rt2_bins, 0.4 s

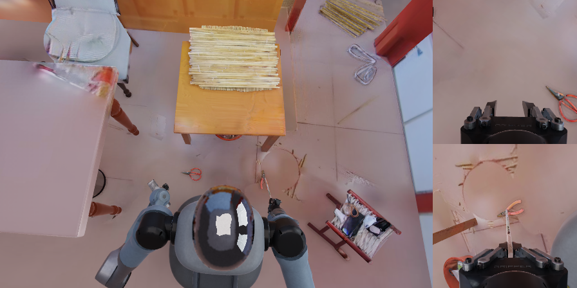R 150 -286 377, 45 -2 -89, -84 33 -43, 8. L 188 361 261, 26 22 -94, 62 -79 -1, 45. Camera 48 17 1706, 29 2 -96, 6 -100 0

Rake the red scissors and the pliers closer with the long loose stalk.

0 131 127 135 128 128 128 255 128 128 128 128 128 128 148
